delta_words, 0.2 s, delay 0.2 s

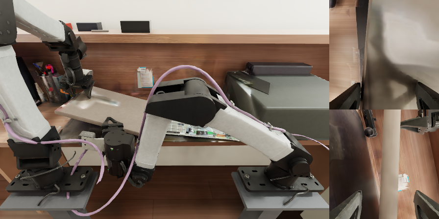R -203 354 435, -42 -5 91, 21 -98 4, 55. L -354 300 578, -15 96 22, 99 14 4, 57. Camera 417, 0 54 84, 100 0 0

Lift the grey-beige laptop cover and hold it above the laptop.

R away 6 tipaway 0 close 20 L right 5 down 2 away 7 tipaway 1 cw 1 tipright 3 close 2
